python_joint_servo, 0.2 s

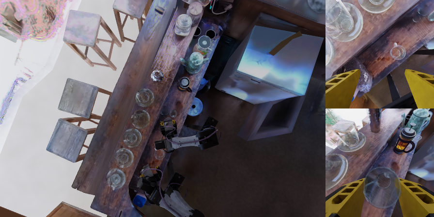R joints 45 99 61 -59 50 97, 279 -143 233, 48 -60 -64, -77 -64 3, 56. L joints 1 56 39 -52 13 28, 208 207 241, 35 -22 -91, -51 -86 1, 93. Camera 321 -142 1590, 3 -5 -100, -85 -52 0
right.servo_j([0.778, 1.725, 1.061, -1.032, 0.868, 1.695])
right.gripper.move(0.056)
left.servo_j([0.013, 0.983, 0.688, -0.914, 0.220, 0.497])
left.gripper.move(0.093)

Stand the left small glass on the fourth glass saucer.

right.servo_j([0.786, 1.702, 1.076, -1.050, 0.865, 1.707])
right.gripper.move(0.050)
left.gripper.move(0.094)
